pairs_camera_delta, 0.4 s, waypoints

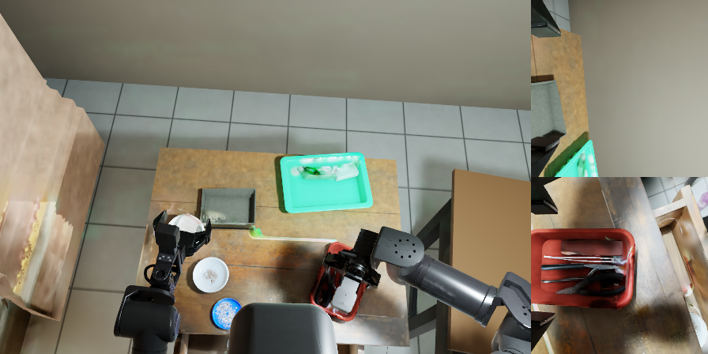R 219 263 1259, -1 44 90, -91 -38 17, 107. L -197 93 1224, 18 -72 67, 98 18 -7, 107. Camera 1342, 1 -43 -90

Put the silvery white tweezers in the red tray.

done
